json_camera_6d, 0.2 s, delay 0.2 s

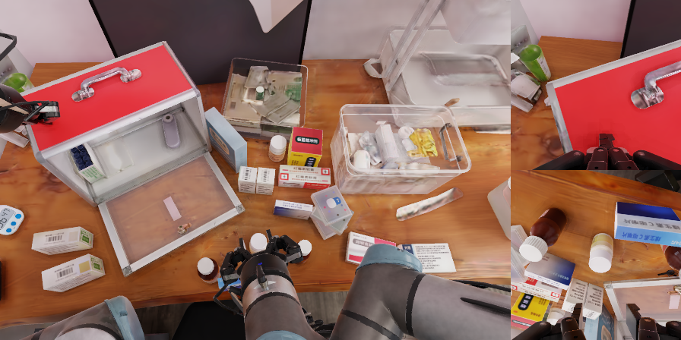R 2 137 591, -11 -23 97, -96 28 -4, 50. L -406 -99 590, -10 -4 99, 99 -13 9, 0. Camera 753, 2 -45 -89
{"right": {"position": [0.002, 0.137, 0.591], "rotation": [0.267, 0.930, 0.252, -0.958, 0.284, -0.037], "gripper": 0.050}, "left": {"position": [-0.406, -0.099, 0.590], "rotation": [-0.123, -0.991, -0.055, 0.987, -0.128, 0.095], "gripper": 0.000}}

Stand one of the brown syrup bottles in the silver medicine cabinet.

{"right": {"position": [0.099, 0.130, 0.574], "rotation": [-0.053, 0.894, 0.444, -0.997, -0.073, 0.028], "gripper": 0.050}, "left": {"position": [-0.406, -0.096, 0.592], "rotation": [-0.126, -0.991, -0.045, 0.987, -0.129, 0.095], "gripper": 0.000}}
